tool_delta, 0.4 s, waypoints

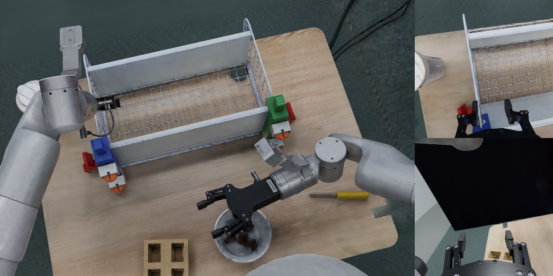R 10 968 161, -90 -1 -44, -42 32 85, 60. L -226 1001 399, 2 93 36, 98 -8 15, 41. Camera 1217, 0 95 31, 100 0 0

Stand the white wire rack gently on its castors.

R500500500500500500499 L513476535512490492499
